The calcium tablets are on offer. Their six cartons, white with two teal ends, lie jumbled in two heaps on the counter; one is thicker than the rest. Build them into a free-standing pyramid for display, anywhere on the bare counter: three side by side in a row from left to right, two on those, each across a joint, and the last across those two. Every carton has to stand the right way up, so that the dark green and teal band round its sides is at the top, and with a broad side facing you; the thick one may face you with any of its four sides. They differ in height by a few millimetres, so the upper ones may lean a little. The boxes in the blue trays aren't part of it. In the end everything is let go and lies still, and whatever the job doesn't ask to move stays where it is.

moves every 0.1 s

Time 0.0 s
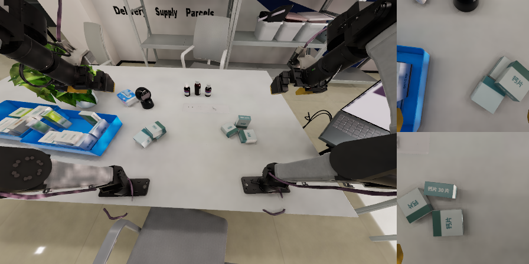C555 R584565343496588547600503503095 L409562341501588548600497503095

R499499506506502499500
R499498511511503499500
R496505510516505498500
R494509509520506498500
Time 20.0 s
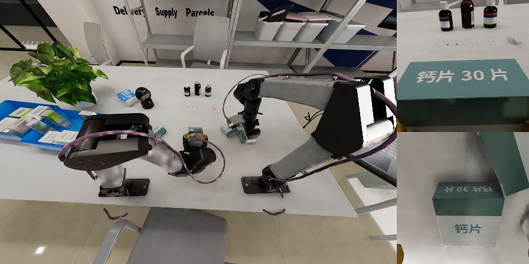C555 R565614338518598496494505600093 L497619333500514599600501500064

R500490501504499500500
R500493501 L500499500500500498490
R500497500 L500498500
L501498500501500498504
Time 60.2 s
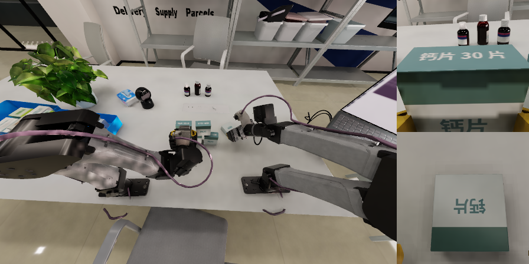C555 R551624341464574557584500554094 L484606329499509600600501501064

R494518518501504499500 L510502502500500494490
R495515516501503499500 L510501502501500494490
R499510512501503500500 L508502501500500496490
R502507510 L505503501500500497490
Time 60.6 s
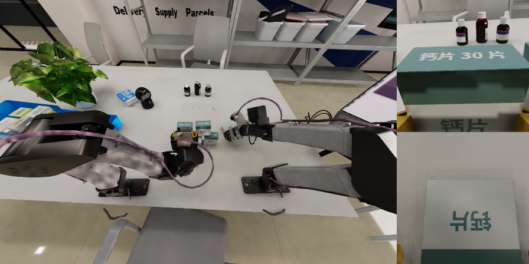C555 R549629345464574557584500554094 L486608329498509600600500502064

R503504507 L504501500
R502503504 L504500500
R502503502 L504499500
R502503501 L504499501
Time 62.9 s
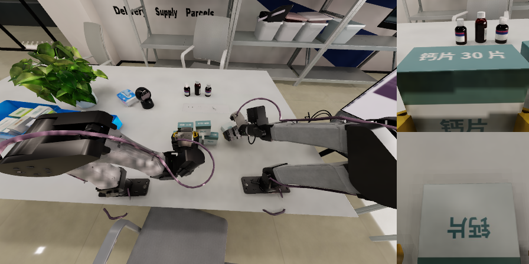C555 R548629346464574557585500553094 L486608329499509600600499502064

R502502501499501499463 L501499500500500499517
R503501501499501499463 L501499500500500499517
R502501501499501499480 L501499500500500499512
R502501501499501499493 L500498500
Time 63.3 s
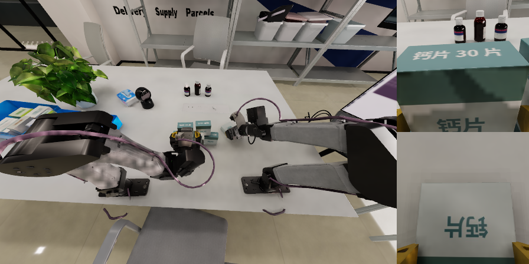C555 R549629346464574557585500553064 L487609329499510599600499501080

R502501501499501499493 L500497500
R502501501499501499493 L499497500
R502501501 L499497500
R502501501 L499497500
R502501501 L498495497501500498500
R502501501 L497493494501501497500
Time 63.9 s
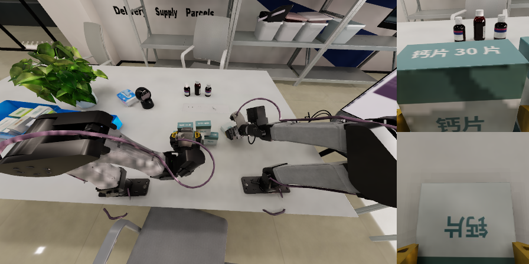C555 R548629346464574557585500553064 L487609328500510599600499500080

R508492490496497494490 L496491491501503496500
R513483479493493488490 L495491488501504496500
R514458476498485479504 L490500486501503500500
R511437478505477472500 L487506485500503504500
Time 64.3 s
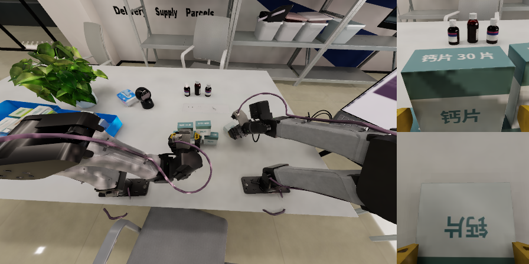C555 R552621343470578554581491558064 L487607325505510599600497495080

R503426481510468465490 L484501485500500504500
R497428478510461460490 L481493486500497503500
R492444477506458455504 L476487488498497502500
R490456477504457451500 L471485489496497504500
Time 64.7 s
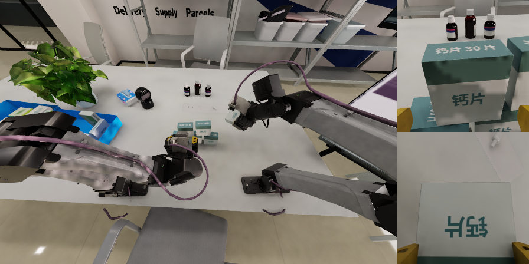C555 R548595342476580556545458579064 L484604320508514599600496493080

R486464478505457450490 L459484492491497507500
R483467480506457451490 L451485494487497510500
R481466482508458452504 L441481497481498509500
R477465485510458453500 L434479499477499508500
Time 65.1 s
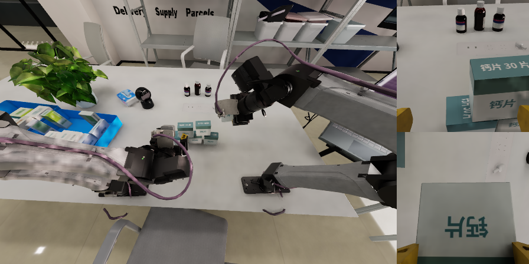C555 R537582338488584553483445582064 L472596318508527596600495493080

R472468486511457453490 L428475505474498503500
R470471487512457453490 L428473508473498499500
R465473488513457454504 L438480509475499500500
R461474489514457454500 L449487506477502501500
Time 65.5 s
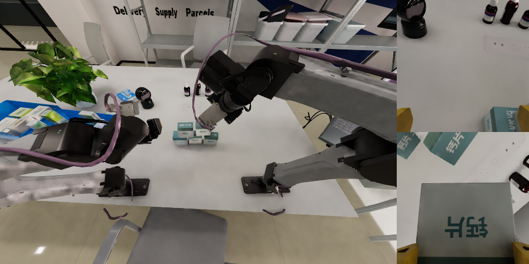C555 R520573335496581559428457555064 L448582322504547588598480506080

R455480490515458456490 L464496504478505503500
R450486490515459458490 L472500504479507503500
R453498490513465464504 L478499503481508501500
R456506491511470469500 L480498504483508499500
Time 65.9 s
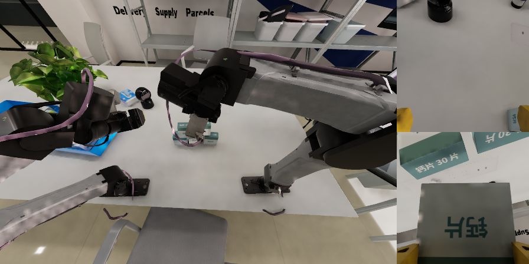C555 R500571331498575566402485515064 L434580325499564577597481516080

R475513494508480477490 L480499506483506497500
R487515497506486484490 L478501510482504496500
R498507499505493490504 L478504514481501496500
R502503500504496493500 L479507517481500495500
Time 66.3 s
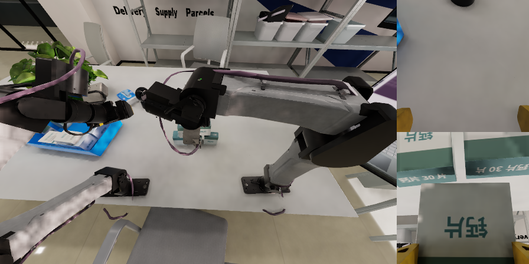C555 R494576330500573568400499501064 L423580328497578563594481528080

R502499499504497496490 L487510516485501496500
R503499499503498496490 L492511513488502497500
R503500499503498496504 L499507507494503498500
R504499499503498496500 L499499504
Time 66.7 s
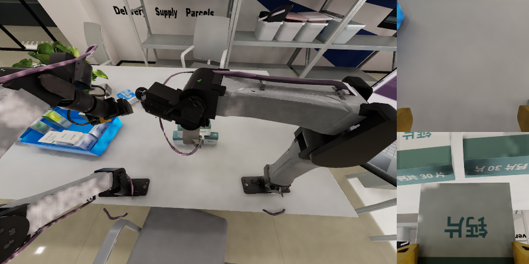C555 R494576330500572569400499500064 L420584332499587549593483532080

R504499498503498496490 L499495503
R504500498502498496490 L498495504502502501500
R504499498502498496504 L498496504502501502500
R504499498502498496500 L498495504503501502500
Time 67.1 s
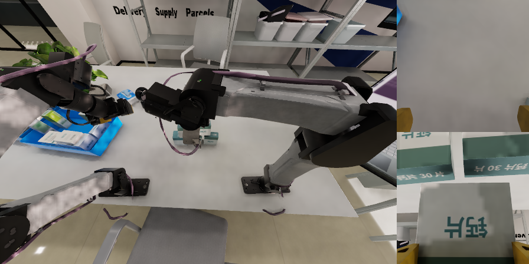C555 R494576330500572569400499500064 L421584331500587549593482531080

R504499498502499496490 L497496504503501502500
R504499498502499497490 L497496505503501502500
R504499498502499497504 L497495504503501502500
R504499498502499497500 L497496504503501502500
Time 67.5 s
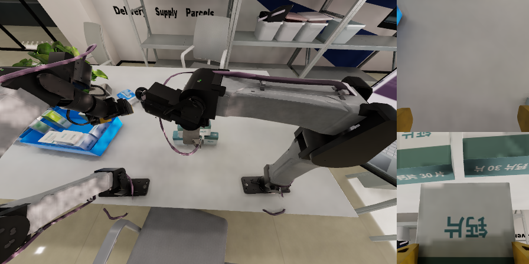C555 R494576330500572569400499500064 L421584331500587549593482531080

R504499498502499497490 L497496505503501502500
R504499498502499497490 L497496505503501502500
R504500498502499497504 L497496505503501502500
R504499499501499497500 L497496505503501501500
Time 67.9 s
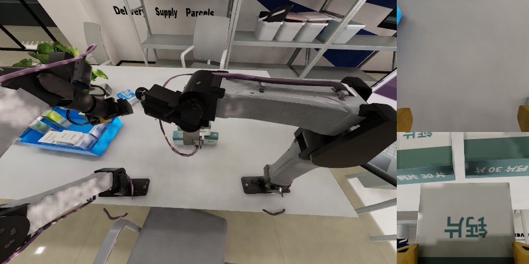C555 R494576330500571570400501499064 L421584331500587549594482531080

R504499500501499498490 L497496505503500501500
R504498500 L498496504
R504498500501500499504 L499496504
R503497500 L498496504
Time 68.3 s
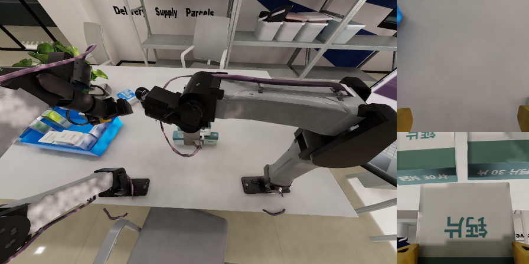C555 R494576330501571570400502499064 L420584331500587549594482531080

R503496500501500500490 L498496505
R502496500 L498496505
R503498501501500501504 L498496505
R503499501 L499496505
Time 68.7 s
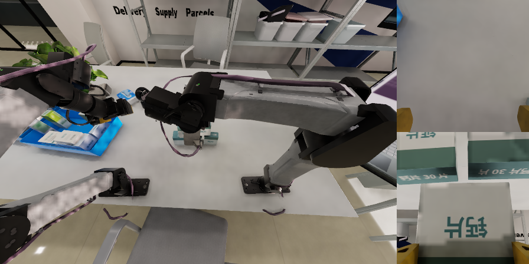C555 R494577330501571570400503499064 L420584331500587549594482531080

R504502503 L498496505
R504502504501500503490 L498496505
R504502503501500503490 L498496505
R503500502501500504504 L499496505
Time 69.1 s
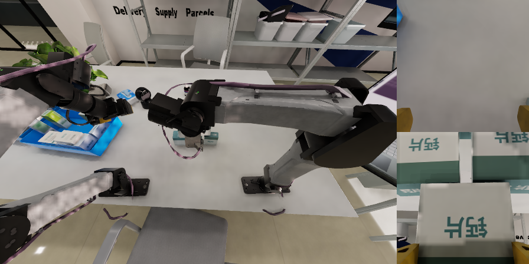C555 R495581330502571570400504498064 L420584331500587549594482531080

R502498502501500504500 L499496505
R502498502501500503500 L499496504
R500502501501500502490 L499496504
R498505500500500500490 L499497504
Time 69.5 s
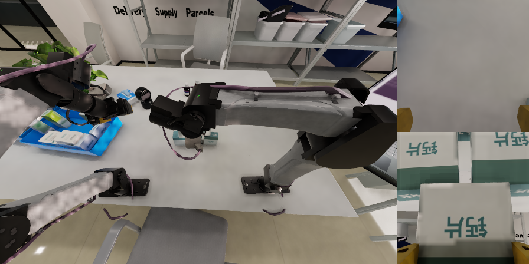C555 R495582330501570571400503498064 L420584331500587550594482531080

R499504499500500500504 L499496504
R500503500 L499497504
R500504501 L499497504
R500504500 L499496504
R500504500499500500490 L499497503
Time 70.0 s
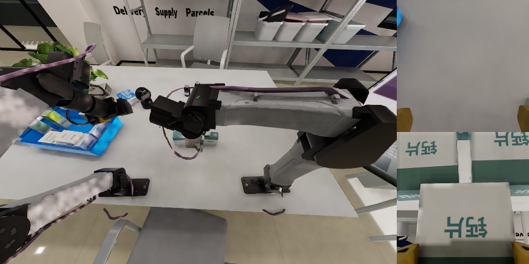C555 R495582330501570571400503499064 L420584332500587550594482531080

R500504500499500500504 L499497503
R500504500 L499497503
R501503500 L499497503
R501503500498500500490 L499497503
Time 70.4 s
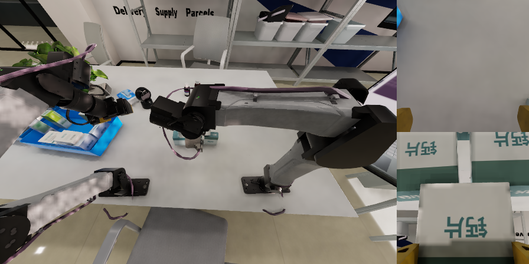C555 R495582330501570572400503499064 L420584332500587550594482530080

R501503500498500500504 L499497503
R500503500 L499498503
R500503499 L499498502
R500503499498500500490
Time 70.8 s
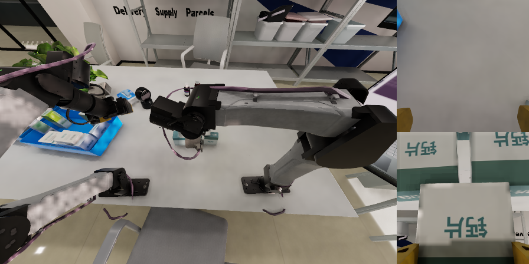C555 R495582330501570572400503499064 L420583332500586551594482530080

R500503499498500500504
R500503499
R500503499498500500532
R500503499498500500532
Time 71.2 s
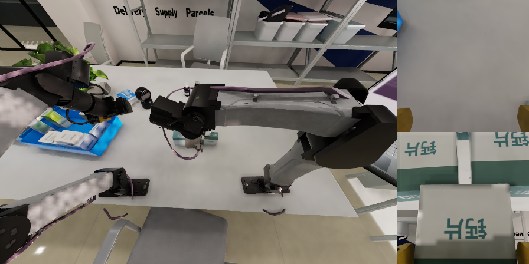C555 R495582330501570572400503499084 L420583332500586551594482530080

R500503499498500500519
R500503500
R500503499
R500503499
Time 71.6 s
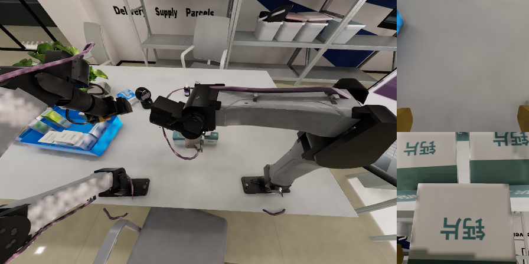C555 R495582330501570571400503499094 L420583332500586552594482530080

R500502499
R500502499
R498501494499498501500
R497499489499497502500
R498496487499497503500
R498492485500497504500
R508491483498500504500
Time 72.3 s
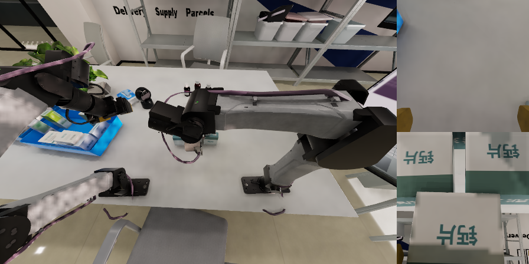C555 R494583327499570571400503496094 L420583332500586552594482530080

R518492481496502504500
R526479479491510510500
R530466478487516516500
R549465494484529524500
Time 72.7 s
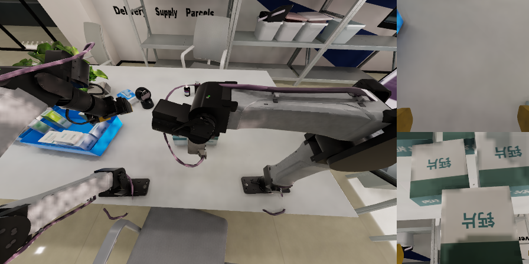C555 R499578322498575566400493505094 L420583332500586552594482530080

R570471509483540529500
R588484518482547531500
R591493518483548532500
R584502511485546533500
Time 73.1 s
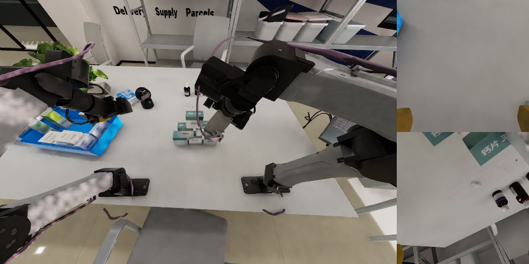C555 R528571329503583555421468552094 L420583332500586552594482530080

R577506509487545535500
R569508508491544537500
R559508508494543538500
R549509509499541537500
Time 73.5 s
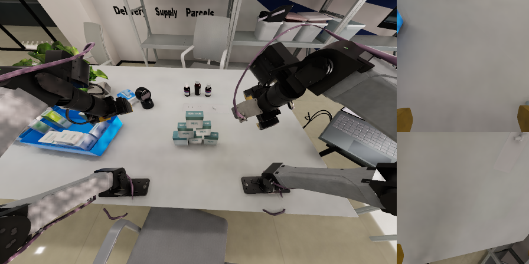C555 R558575331504588547472456585094 L420583332500586551594482530080

R544510512502540536500
R535512512504535532500
R529512514505531528500
R515508513506522521500
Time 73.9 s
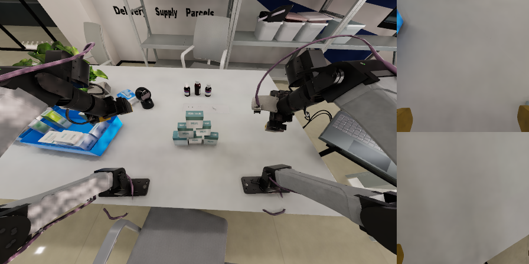C555 R575582332502589546523455586094 L420583332500586551594482530080

R507505512505515516500
R499499510506507512500
R496496508506503509500
R494495506505501506500
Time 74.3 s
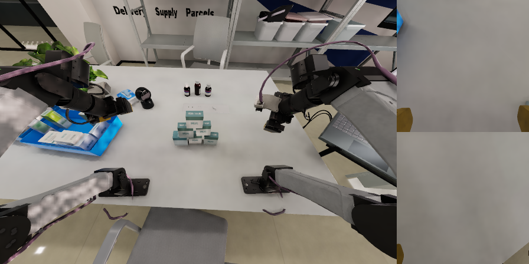C555 R577585333500588547534456583094 L420583332500586551594482530080

R493494505505500505500
R494493505505500504500
R495493504504500504500
R495494504504500504500
R495494504504500504500
R495494504504500504500
R495494504504500504500
R495494504504500504500
R495494504504500504500
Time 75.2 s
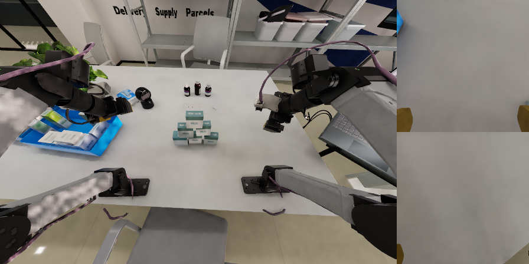C555 R577585334499588547535456583094 L420583332500586551594482530080

R495494504504500504500
R496494503504500503500
R497495502503500502500
R498497502
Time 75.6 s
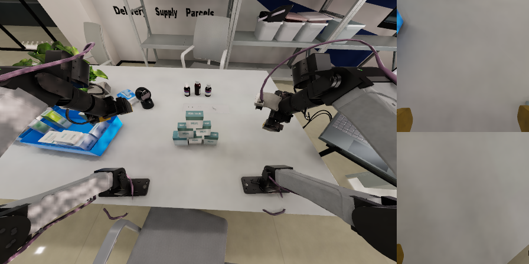C555 R576584334497587549536455581094 L420583332500586551594482530080

R499498502
R499499501
hold
hold
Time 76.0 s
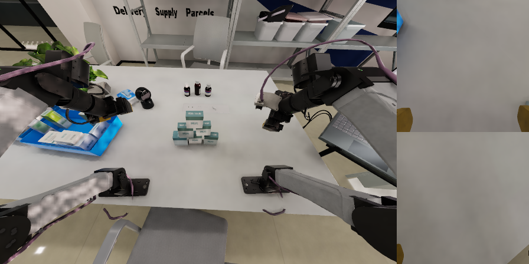C555 R576584334497587550537455581094 L420583332500586551594482530080

hold
hold
hold
hold
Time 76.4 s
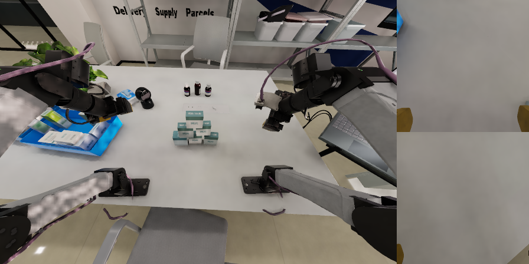C555 R576583334497587550537454581094 L420583332500586551594482530080

hold
hold
hold
hold
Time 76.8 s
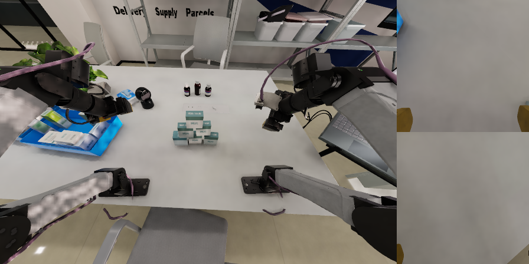C555 R576583334497587550537454581094 L420583332500586551594482530080

done
